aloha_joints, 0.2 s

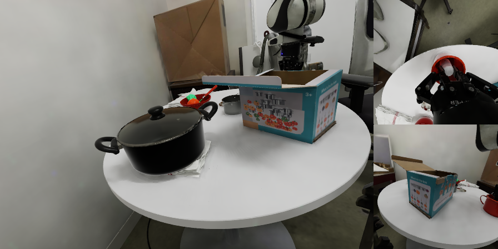R joints -30 50 -3 -88 4 138 -95, 585 -376 62, 0 0 -100, -87 50 0, 34. Camera 193 471 313, 77 -49 -40, -60 -77 -21
[-0.526, 0.880, -0.058, -1.541, 0.072, 2.412, -1.660, 0.38]

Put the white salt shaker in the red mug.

[-0.526, 0.880, -0.058, -1.541, 0.072, 2.412, -1.660, 0.53]
